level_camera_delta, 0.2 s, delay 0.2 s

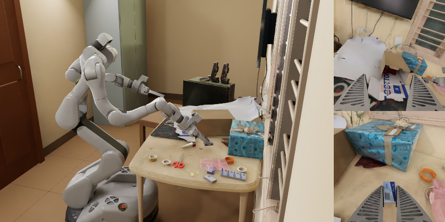R 260 829 1702, 73 67 10, 14 -1 -99, 33. L -28 648 2096, 94 32 -11, -1 -30 -95, 119. Camera 894, 0 34 94, 100 0 0

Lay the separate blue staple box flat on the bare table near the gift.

R519543530501504501495 L500500500500500500499
